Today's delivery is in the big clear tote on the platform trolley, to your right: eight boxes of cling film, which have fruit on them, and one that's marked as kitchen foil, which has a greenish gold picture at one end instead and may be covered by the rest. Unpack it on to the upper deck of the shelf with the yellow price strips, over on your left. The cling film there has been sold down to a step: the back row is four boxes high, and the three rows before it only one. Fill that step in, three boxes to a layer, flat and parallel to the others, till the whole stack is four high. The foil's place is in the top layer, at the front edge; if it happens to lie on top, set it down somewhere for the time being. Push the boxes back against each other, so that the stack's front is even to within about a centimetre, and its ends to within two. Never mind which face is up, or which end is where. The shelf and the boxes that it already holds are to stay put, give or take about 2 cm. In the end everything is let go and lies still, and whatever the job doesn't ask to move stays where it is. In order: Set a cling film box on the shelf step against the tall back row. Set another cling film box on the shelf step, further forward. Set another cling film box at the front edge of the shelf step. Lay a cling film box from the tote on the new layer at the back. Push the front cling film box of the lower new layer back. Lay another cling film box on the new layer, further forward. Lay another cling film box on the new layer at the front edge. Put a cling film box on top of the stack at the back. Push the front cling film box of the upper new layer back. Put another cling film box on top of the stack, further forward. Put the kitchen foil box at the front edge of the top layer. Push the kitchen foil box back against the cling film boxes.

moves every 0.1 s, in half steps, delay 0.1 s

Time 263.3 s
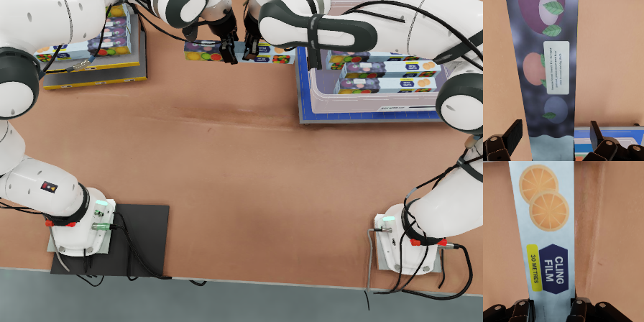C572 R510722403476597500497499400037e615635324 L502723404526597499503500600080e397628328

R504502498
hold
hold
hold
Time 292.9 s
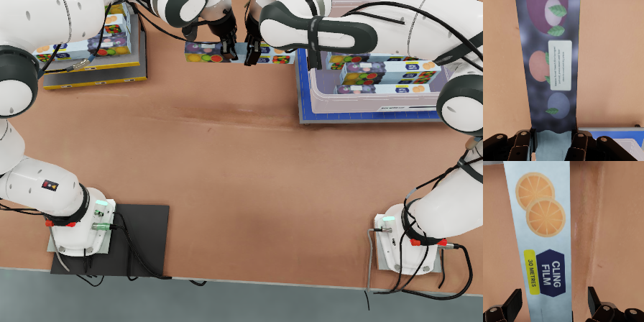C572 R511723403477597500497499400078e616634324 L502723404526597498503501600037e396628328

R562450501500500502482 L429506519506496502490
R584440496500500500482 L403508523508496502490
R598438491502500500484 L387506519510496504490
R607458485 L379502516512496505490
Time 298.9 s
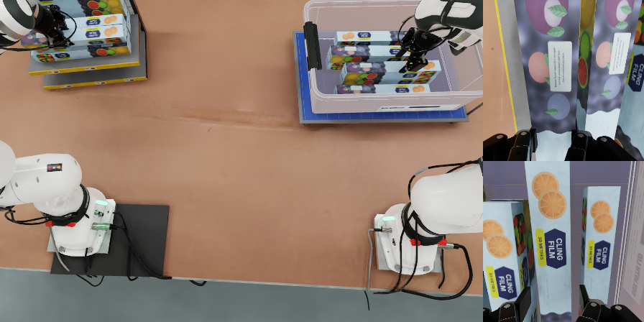C572 R642753416480598497504497400060e643626316 L363743433519594527487475596037e373622315

R506504498 L494502494
R504504498 L494502494
R504504498 L494502494
R504502496 L494502494
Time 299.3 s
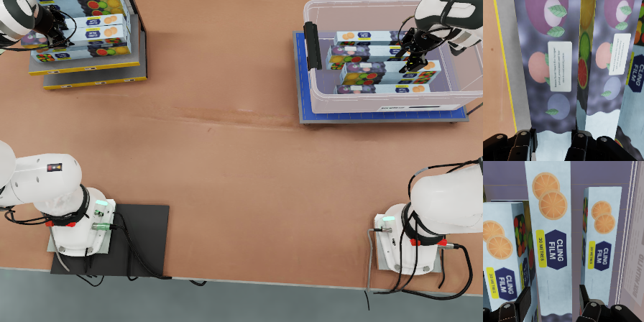C572 R642754416480598497504498400060e644626316 L363743433519594527488475596037e373622316

R504500496 L496502494
R502498496 L500500494
R500496498 L502500496
R500494498 L502500496
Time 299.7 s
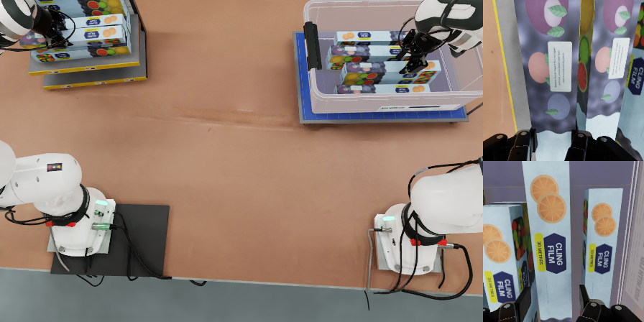C572 R643755416480598498503499400060e644626316 L362744433519594527488475596037e373622316

R498494498 L502500496
R498494498
R498494498
R498494498
R498496498
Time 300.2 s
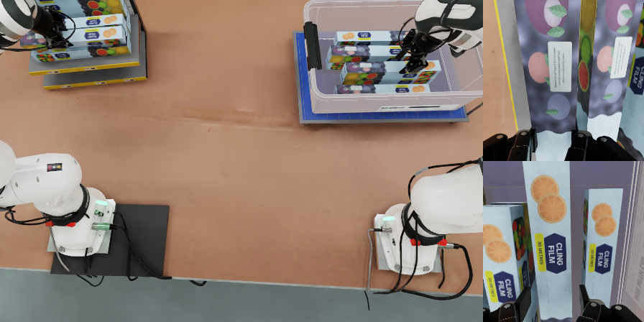C572 R643755416480598498503499400060e644626316 L363744433520594527489475596037e373622316

R498496496
R498498496
hold
hold
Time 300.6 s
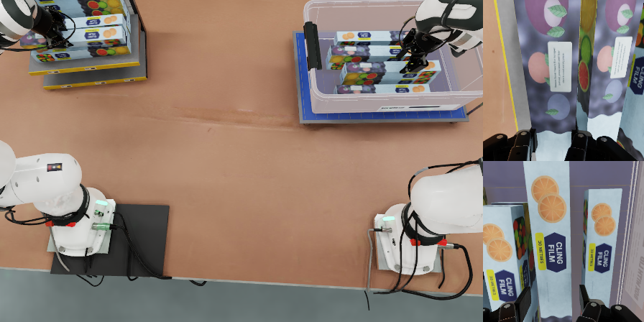C572 R643754416480598499503500400060e644625315 L363744433520594526489475596037e373622316

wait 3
R498508502 L498504506500500496490
R498514504 L499508516500502494490
R498522504 L495510526
R498528506 L494510536
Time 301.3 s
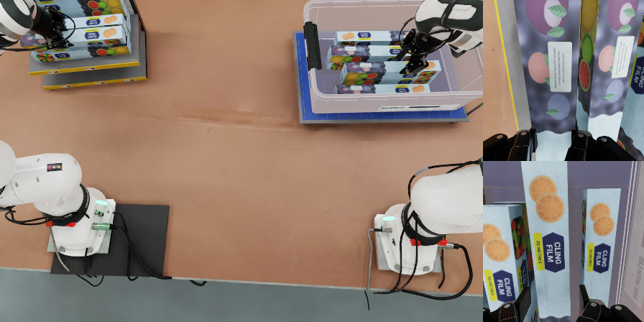C572 R643754415480598499503499400060e643625315 L363744432521594527488475596037e373622316

R500536508 L494510542
R501540512 L494510542
R501542514 L496510538
R499538516 L496510532
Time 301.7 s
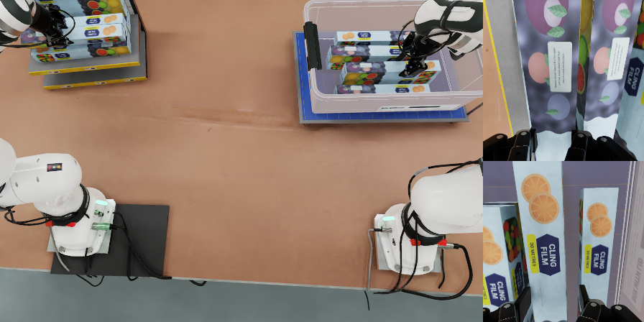C572 R643756414480598498503499400060e644625315 L362744436522594527489475596037e372623319

R499538516 L497510526
R499538516 L497512522
R499538516 L497514520
R499538516 L497514520
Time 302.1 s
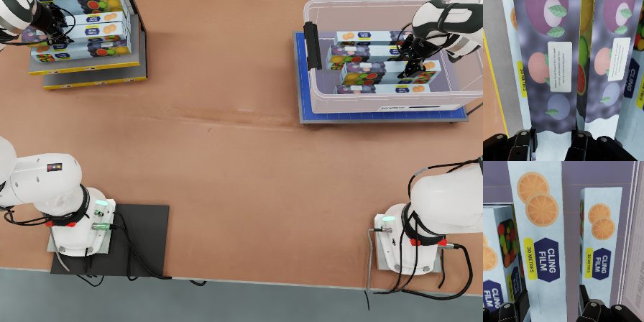C572 R643759414480598498503499400060e644626317 L362745437522594526489476596037e372623321

R499532516 L497512520
R499528516 L497512520
R499522516 L497510520
R499520516 L497510518
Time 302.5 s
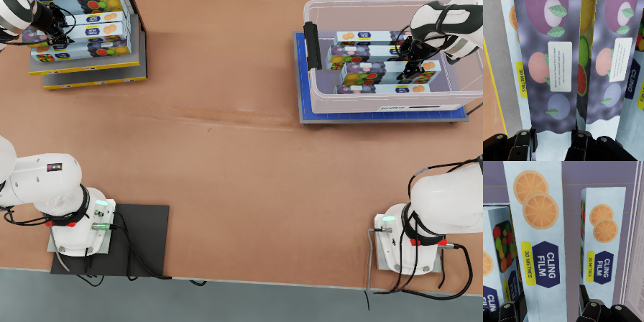C572 R643761414480598498503499400060e644627318 L362745437522594526489476596037e372623321

R497520516 L497510518
R497520516 L499508512
R499518514500500500460 L498506508500498500514
R499514512500500500460 L500504502500498500512
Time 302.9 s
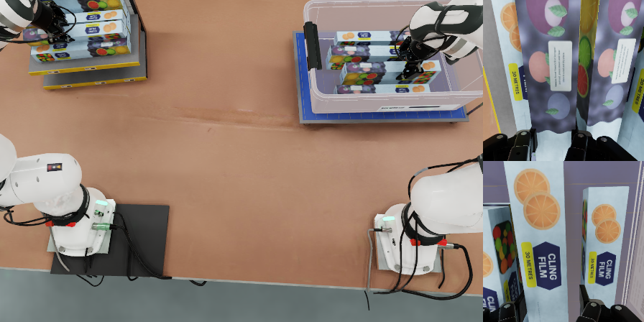C572 R643762414480598499503499400059e644627319 L362746440523594526489476596037e372624323

R499506512500500500460 L500504500500498500512
R498500506498498500460 L500502500500500500508
R498500504498500500463
R500500502498500500463
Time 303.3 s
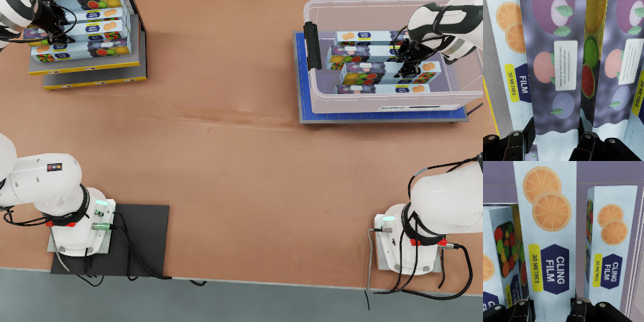C572 R643764416480598499503499400037e644628321 L362747440523594526489476596049e371624324

R500500500498500500463 L502498496
L502498496
L502498496
L502498496
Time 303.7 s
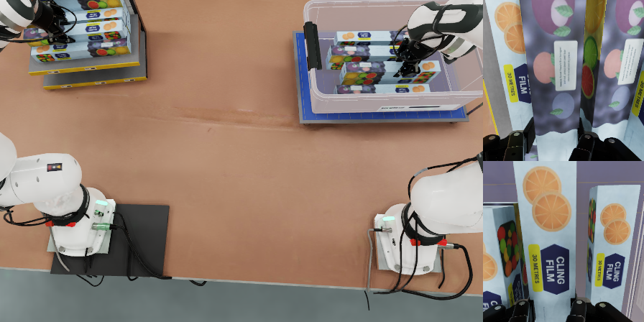C572 R643764416480598499503499400037e644628321 L361747440523594526488476596049e371624324

L502498496
L502498496
L502498496
L502498496
L502498496
L502498496
L502498496
L502498496
L502496496
L502496496
L502496496
L502498496
hold
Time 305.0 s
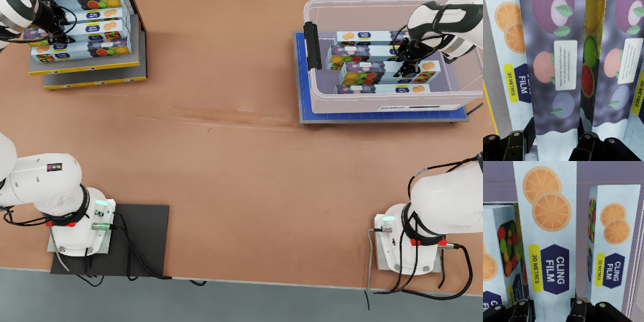C572 R643764416480598498503499400037e644628321 L362747440522594526489476596049e371624324

hold
hold
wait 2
R502478498 L500492498
R502456498 L500484496
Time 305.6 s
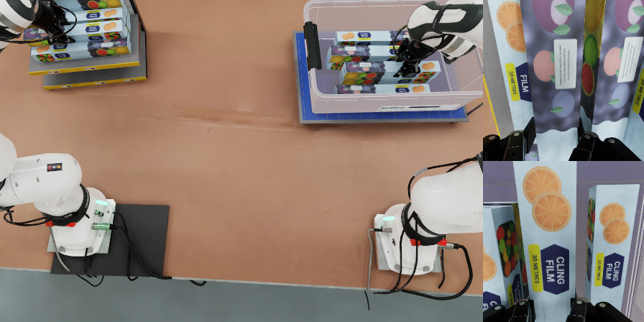C572 R643764416480598498503499400037e644628321 L362747440523594526489476596049e372624324

R502426498 L500474492
R500398502 L501468488
R500400504 L501472486
R500390504506500500490 L501472484
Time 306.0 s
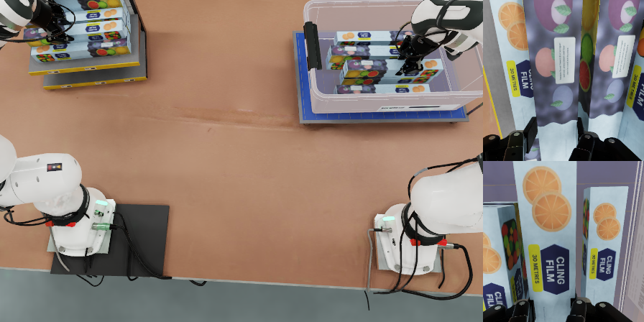C572 R643758416479598495503496400037e644627319 L362744440523593527489475596049e372623322

R500388502506500500490 L499472482
R502384502506500498490 L499470482
R502404502506500498490 L497476486
R500386502506500498490 L497460480
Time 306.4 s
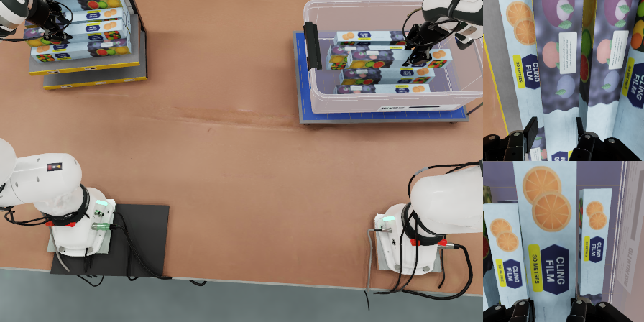C572 R643745416479598496503496400037e643624312 L363739438524593528489474596049e373622318

R498366502 L497442474496496504500
R480364501 L518436467494498504531
R464370500506500500490 L542438460492498504531
R450384496506500500490 L560446457490500504531
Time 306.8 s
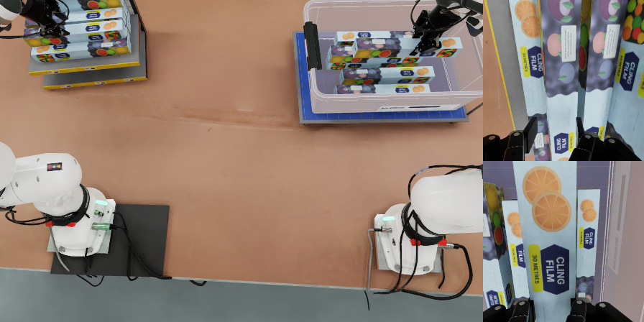C572 R642730415479598495503496400037e642622306 L365732436525593528489474596055e374621312

R430420493506500500490 L574462460490500506518
R416448494506500500490 L580474466490500506505
R406468492506500500490 L585484470490500506500
R426478494 L561492477490500506500
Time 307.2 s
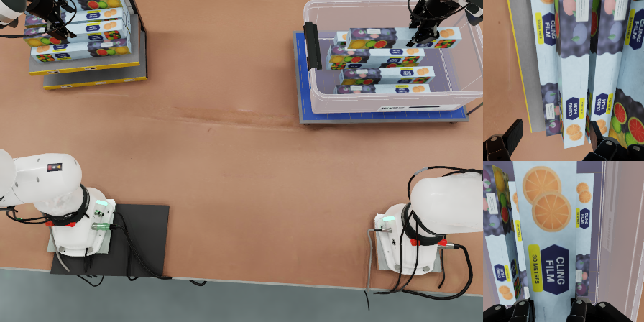C572 R632720414479598496503496400037e640621301 L377725431526593525491476597080e377620304

R426482492506502502490 L559492477490500506500
R423484490508502502490 L561490477490500506500
R411484488508504502490 L573486476490500504500
R426482492510502502490 L557488481492498506500
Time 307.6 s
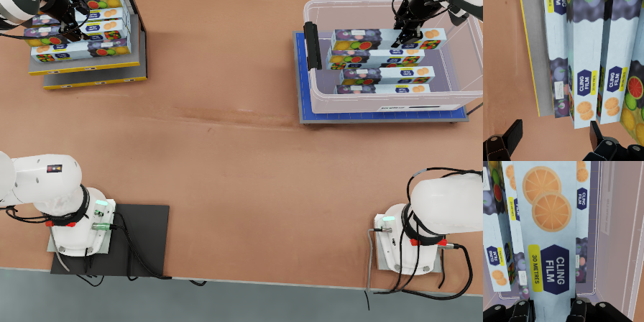C572 R621720413479598494503495400037e639621300 L389724428526594522493479598080e378620302

R420482492510502504490 L559486479492498506500
R418482492510504504490 L563486477492498506500
R408484492510504506490 L573484474492500506500
R424482494510504506490 L555486481494500506500
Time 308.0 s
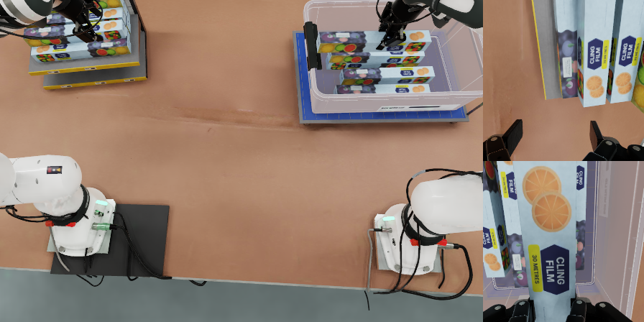C572 R609720411480598494502494400037e637621300 L400722425527594519494482598080e380620299

R420484494510504506490 L559484481492500506500
R416484494510504508490 L561484481492498506500
R404484493510504508490 L573482478492498506500
R420484496510504508490 L557482487494498506500
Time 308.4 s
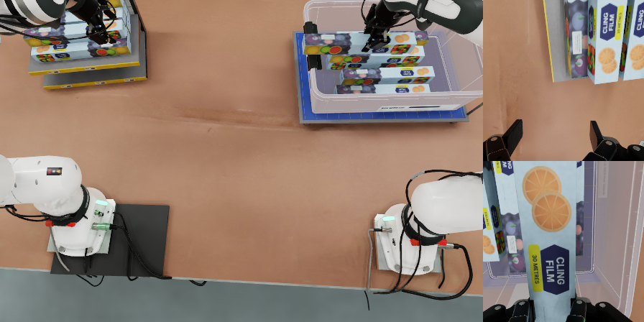C572 R598721410480598495502495400037e635621299 L411721422527595517495484599080e381620298

R416484496508504508490 L561480487494500506500
R412486496508504508490 L564478489492500506500
R402488497508504508490 L575476486492500506500
R416488502508504508490 L560478493492498506500
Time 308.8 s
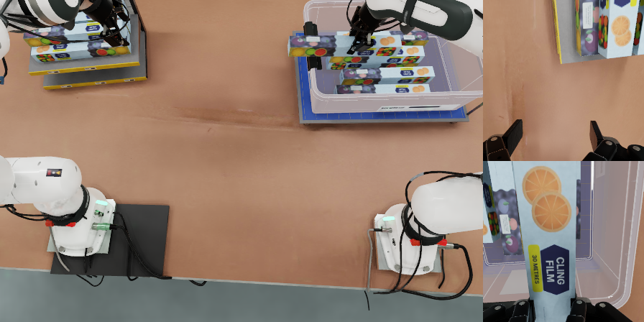C572 R587720407480598495501496400037e634621299 L422719418528595514497486599080e382620296

R412490502506504510490 L564480493494498506500
R408492506506504510490 L566480493492500506500
R398494507506504510490 L576480492492500506500
R412494510506502510490 L562484497494500506500
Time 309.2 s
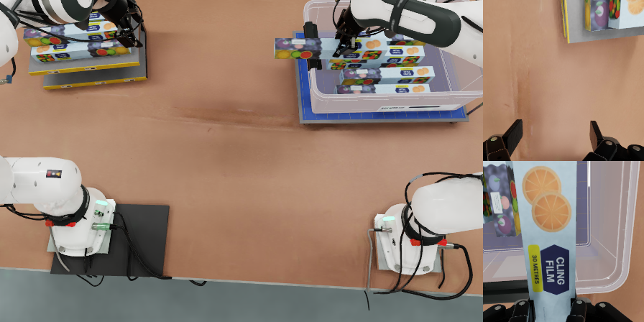C572 R578720405480598496500496400037e633621299 L432717415528595512497488599080e383620296

R406492512506502510490 L566484501494500506500
R402490513504502510490 L570486501492500506500
R393488513504502508490 L582486500490500506500
R409488516504502508490 L568490507492498506500
